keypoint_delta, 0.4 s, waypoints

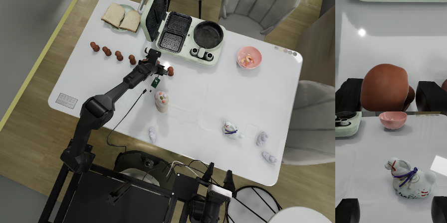R 209 746 -74, 34 31 89, 93 0 -36, 56. L -54 898 445, 25 82 52, 92 -2 -40, 37. Camera 944, 0 98 21, 100 0 0

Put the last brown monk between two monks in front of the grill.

R500500500496500502504500498 L500487496520492502486493517
